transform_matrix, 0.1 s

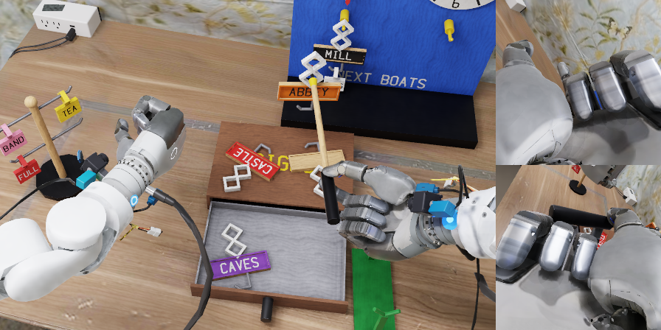R 505 -30 253, 29 96 4, 8 -7 99, 13, tips -39 -149 231, -39 -171 232, -15 -140 134, 6 -140 130, 26 -146 123. L 615 286 189, 72 68 -13, 69 -70 17, 42, tips -44 146 226, -45 200 227, -16 156 126, 5 157 121, 24 162 112. Camera 36 -18 883, 59 12 -80, 20 -98 0
right matrix: -0.953 0.083 0.291 0.505 0.286 -0.069 0.956 -0.030 0.099 0.994 0.042 0.253; gripper: 0.013; thumb: -0.039 -0.149 0.231; index: -0.039 -0.171 0.232; middle: -0.015 -0.140 0.134; ring: 0.006 -0.140 0.130; little: 0.026 -0.146 0.123
left matrix: -0.020 0.693 0.721 0.615 0.210 -0.702 0.680 0.286 0.977 0.165 -0.131 0.189; gripper: 0.042; thumb: -0.044 0.146 0.226; index: -0.045 0.200 0.227; middle: -0.016 0.156 0.126; ring: 0.005 0.157 0.121; little: 0.024 0.162 0.112

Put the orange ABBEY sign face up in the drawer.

right matrix: -0.953 0.082 0.291 0.505 0.286 -0.068 0.956 -0.030 0.098 0.994 0.041 0.253; gripper: 0.000; thumb: -0.039 -0.148 0.231
left matrix: -0.026 0.660 0.751 0.620 0.252 -0.722 0.644 0.265 0.967 0.206 -0.148 0.199; gripper: 0.040
